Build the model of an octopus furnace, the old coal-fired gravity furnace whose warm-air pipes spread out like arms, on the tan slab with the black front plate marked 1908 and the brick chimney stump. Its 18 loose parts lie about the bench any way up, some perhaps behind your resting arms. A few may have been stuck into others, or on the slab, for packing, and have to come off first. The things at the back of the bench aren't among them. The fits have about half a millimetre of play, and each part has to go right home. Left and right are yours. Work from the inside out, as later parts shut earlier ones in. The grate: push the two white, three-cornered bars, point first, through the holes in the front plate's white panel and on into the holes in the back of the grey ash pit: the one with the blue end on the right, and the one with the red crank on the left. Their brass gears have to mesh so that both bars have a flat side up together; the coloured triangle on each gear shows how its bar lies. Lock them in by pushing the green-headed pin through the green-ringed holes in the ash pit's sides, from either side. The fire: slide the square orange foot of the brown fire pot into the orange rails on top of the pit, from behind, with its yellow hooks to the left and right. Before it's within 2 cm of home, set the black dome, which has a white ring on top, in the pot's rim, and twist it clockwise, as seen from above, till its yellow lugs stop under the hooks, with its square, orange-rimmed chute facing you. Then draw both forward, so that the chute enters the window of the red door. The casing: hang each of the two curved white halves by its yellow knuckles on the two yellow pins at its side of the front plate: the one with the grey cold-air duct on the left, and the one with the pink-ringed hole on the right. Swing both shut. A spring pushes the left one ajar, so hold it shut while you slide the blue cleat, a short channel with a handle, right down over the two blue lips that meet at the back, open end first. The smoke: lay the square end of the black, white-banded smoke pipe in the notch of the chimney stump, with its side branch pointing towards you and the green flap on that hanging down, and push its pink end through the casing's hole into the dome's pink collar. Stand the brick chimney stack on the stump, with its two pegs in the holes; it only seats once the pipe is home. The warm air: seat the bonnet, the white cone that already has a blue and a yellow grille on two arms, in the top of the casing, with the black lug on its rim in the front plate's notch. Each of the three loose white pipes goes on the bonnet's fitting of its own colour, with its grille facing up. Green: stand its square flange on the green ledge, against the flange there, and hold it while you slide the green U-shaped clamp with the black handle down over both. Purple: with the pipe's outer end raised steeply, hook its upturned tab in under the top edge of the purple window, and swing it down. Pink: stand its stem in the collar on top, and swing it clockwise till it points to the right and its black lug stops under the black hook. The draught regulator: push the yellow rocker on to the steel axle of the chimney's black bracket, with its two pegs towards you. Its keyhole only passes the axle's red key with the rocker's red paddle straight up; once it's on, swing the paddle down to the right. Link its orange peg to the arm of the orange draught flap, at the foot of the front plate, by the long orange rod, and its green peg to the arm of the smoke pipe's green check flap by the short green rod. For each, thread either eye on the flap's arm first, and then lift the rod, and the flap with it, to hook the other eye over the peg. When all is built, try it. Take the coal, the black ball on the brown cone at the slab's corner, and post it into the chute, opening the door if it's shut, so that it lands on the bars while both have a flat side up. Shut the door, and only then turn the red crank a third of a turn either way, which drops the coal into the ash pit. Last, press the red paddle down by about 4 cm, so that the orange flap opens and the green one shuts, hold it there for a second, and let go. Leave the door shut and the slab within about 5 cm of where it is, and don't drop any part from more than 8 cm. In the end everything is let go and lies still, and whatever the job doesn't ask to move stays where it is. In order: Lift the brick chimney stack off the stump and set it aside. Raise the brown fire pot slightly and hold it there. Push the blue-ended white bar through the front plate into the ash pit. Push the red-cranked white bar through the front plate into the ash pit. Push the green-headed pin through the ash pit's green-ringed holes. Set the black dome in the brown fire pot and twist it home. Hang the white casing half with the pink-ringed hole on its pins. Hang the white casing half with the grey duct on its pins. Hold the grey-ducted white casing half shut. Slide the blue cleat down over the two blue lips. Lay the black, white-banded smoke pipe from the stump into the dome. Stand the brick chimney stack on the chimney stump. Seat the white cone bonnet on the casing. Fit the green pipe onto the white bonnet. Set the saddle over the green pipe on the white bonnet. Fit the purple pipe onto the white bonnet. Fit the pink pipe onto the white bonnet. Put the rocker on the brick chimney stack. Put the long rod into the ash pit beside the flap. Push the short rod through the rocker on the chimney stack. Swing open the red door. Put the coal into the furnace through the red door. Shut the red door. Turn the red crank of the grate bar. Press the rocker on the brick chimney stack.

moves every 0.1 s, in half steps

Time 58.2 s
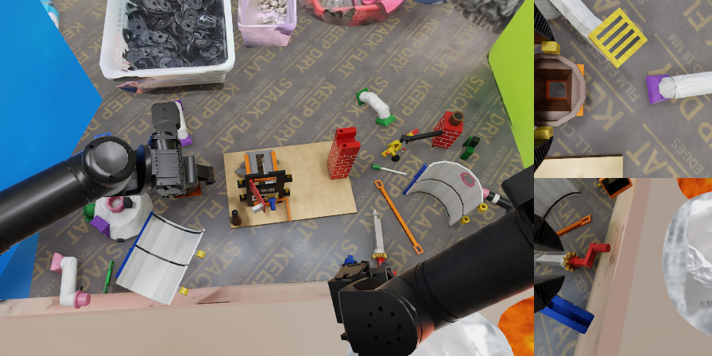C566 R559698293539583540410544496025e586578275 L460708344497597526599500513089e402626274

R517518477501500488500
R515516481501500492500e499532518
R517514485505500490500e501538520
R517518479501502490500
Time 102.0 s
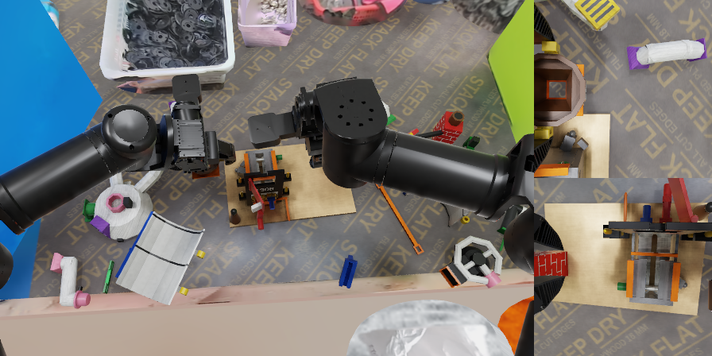C566 R531681347504599515481486597026e588610284 L472695351497597525599500513089e413621281

R560474464501492488500 L548464533
R541482477501496492500 L531474522
R541490477501494492500 L534476524
R554494469499492490500 L540476530
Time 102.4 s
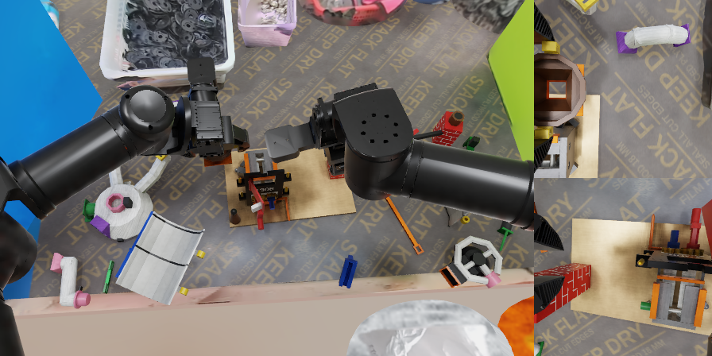C566 R540678342509598516476487596026e596606280 L480690356497597525599500513089e421619285

R568494464499494488500 L556468533
R543496475501496492500 L535476522
R543498475501494492500 L536486524
R554496471501492490500 L544490531
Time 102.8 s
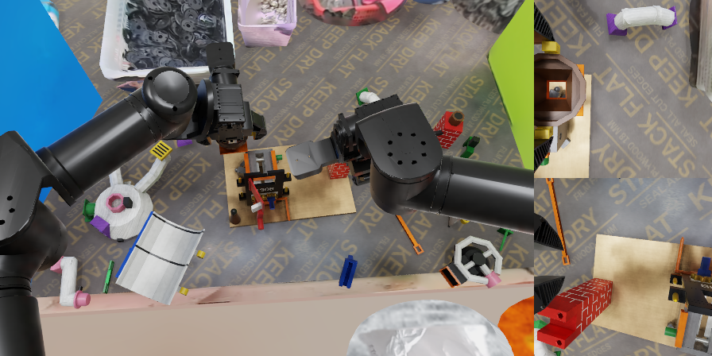C566 R549677337514598517472488595026e603604276 L487686361497597526599500513089e430617288

R568496464499494488500 L560488534500502500490
R543498475499496492500 L536492524
R543502475501496492500 L525516514
R554502469501492490500 L525540512
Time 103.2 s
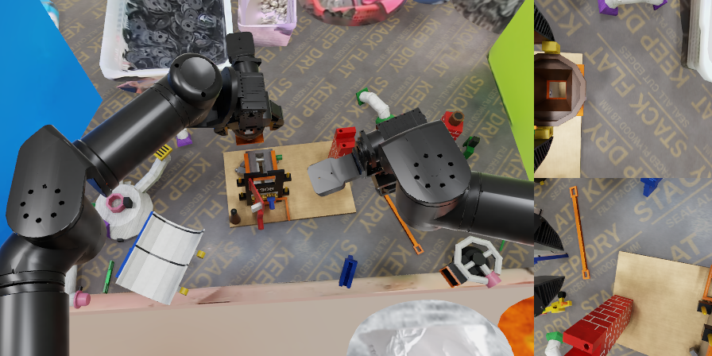C566 R559676332520596518468489594026e610602270 L496686366497597526599499512089e443617290

R568504460499492488500 L535552508
R542502473499496492500 L520536505
R542506473499496492500 L504514504
R554506469501494490500
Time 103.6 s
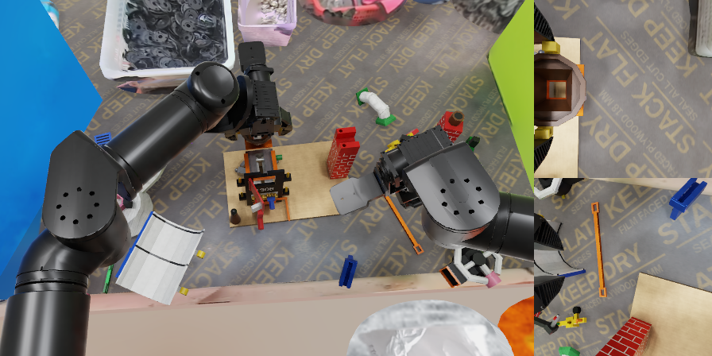C566 R570677326525595519464491593026e617601263 L500693367497597525599500512089e450620290

R566510462499494488500
R540506473499494492500
R540510473499496492500
R554514469501494490500
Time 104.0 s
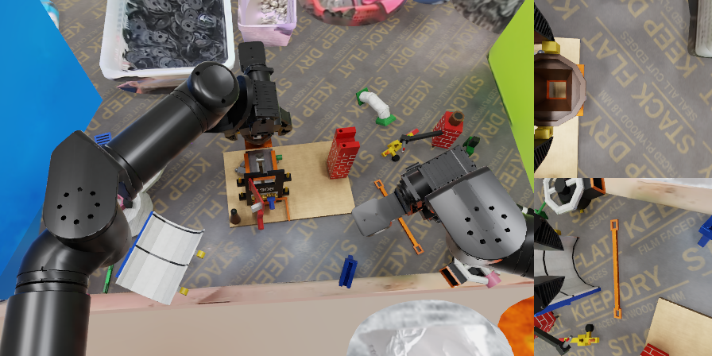C566 R582678319532592521459493591026e624602254 L500693367497597526599500512089e451620290

R564522462499494488500
R540516473498496492500
R537522476498496494500
R546532473501494492500
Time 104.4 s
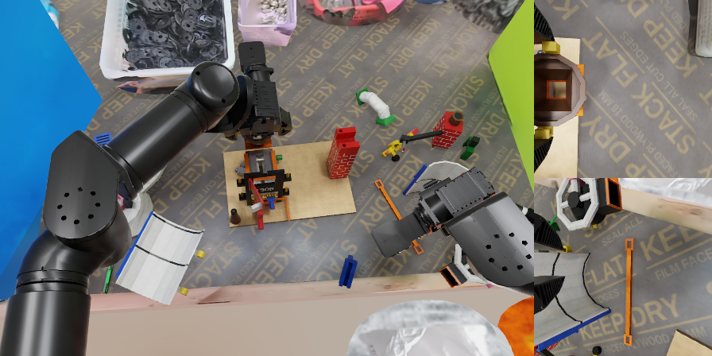C566 R591682314537590523455496589026e629605246 L500693367497597526599500512089e451620290

R552542465499496492500
R534530474498496494500
R527524482500496496500
R525522484500496496500
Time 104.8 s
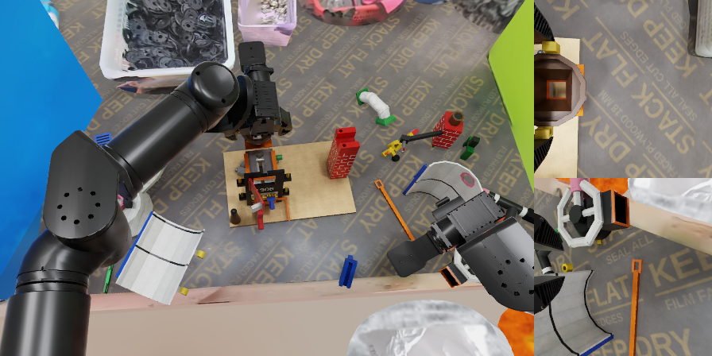C566 R599688310540588524453498588026e633609238 L500693367497597526599500512089e451620290

R525524482500498496500
R519518487
R515516487498498498500
R511514489498498496500
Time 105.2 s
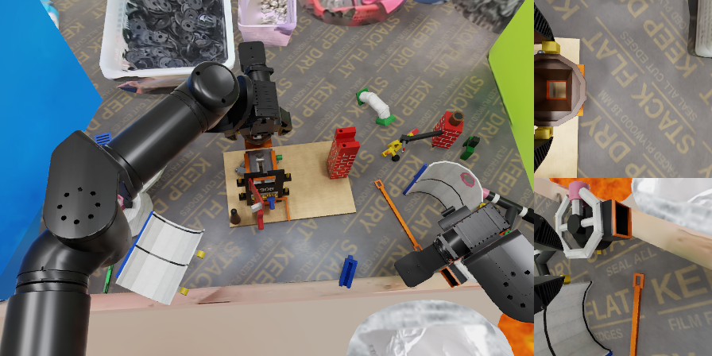C566 R602691308541588524452499588026e634612235 L500693367497597526599500512089e451620290

R512512493
R509512491
R509510491
R510510493500498498500
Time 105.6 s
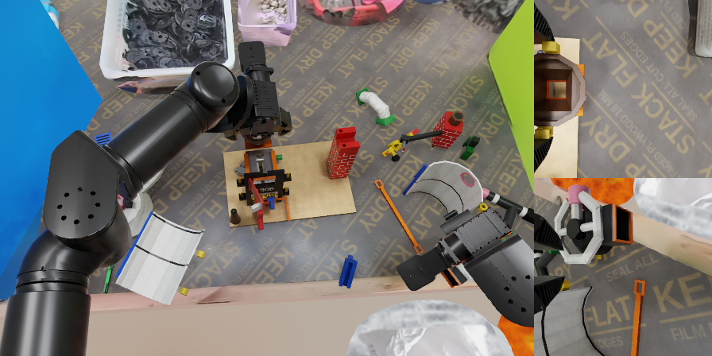C566 R605692307543587524451500587026e635613233 L500693367497597526599500512089e451620290

R510512493
R506510494
R502506496
hold
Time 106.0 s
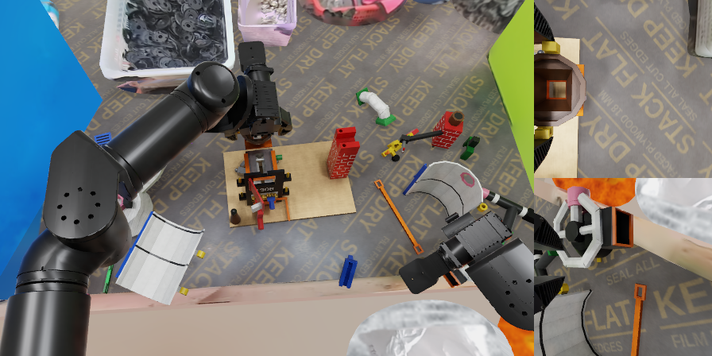C566 R606694306543587525451500587026e635614232 L500693367497597526599500512089e451620290

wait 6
L500506498
L502512496
L502516496
L500518496
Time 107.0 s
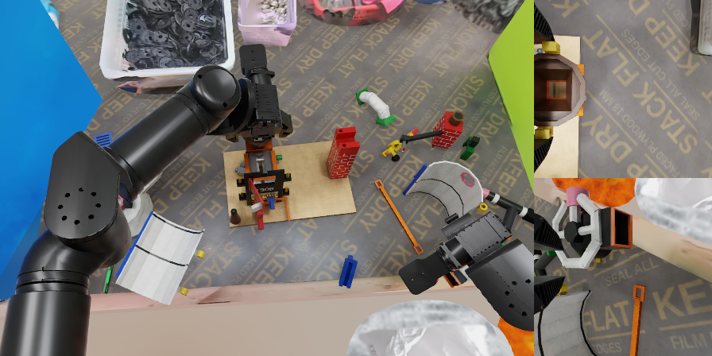C566 R606694306543587524451500587026e635614232 L501694367497597526599500512089e450621290

L498512496
L498506496e488506501
L498502494
L501502488
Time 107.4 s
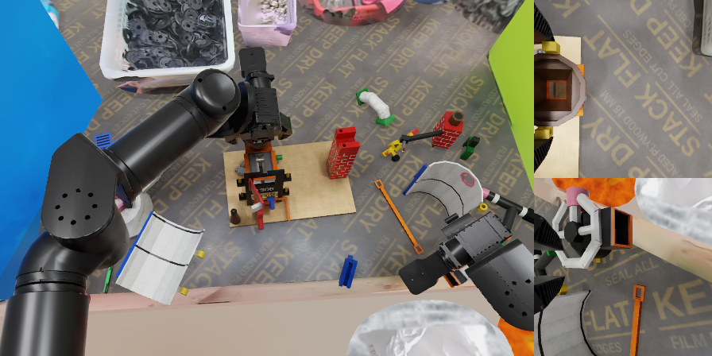C566 R606694306543587524451500587026e635614232 L500695366497597526599500512089e449621290

L503500486
L503500486
L503500484
L503502486
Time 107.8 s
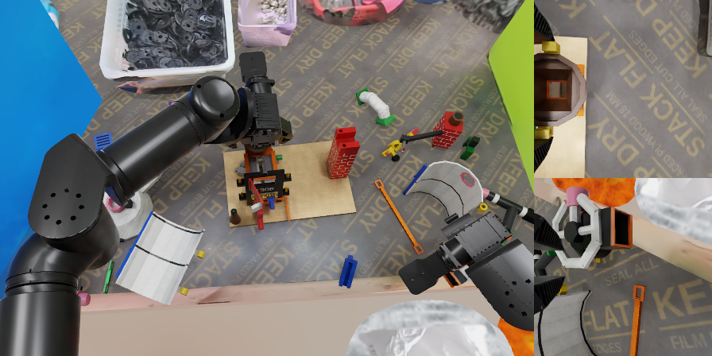C566 R606694306543587524451500587026e635614232 L501696364497597526599500512089e445622290

L505500486
L503500484
L503500486
L503500486
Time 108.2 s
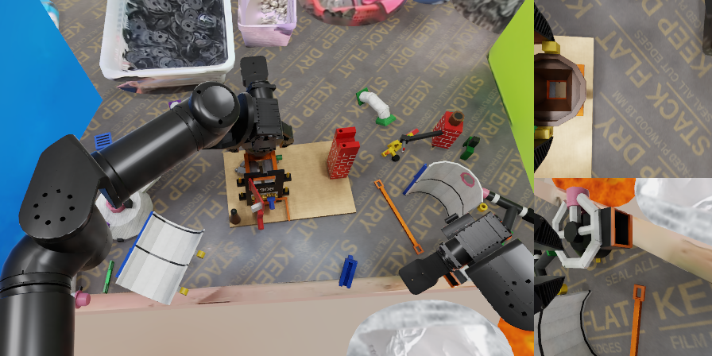C566 R606694306543587524451500587026e635614232 L501696361497597526599500512089e443622290

L503500486
L503500486
L503500486
L503500484
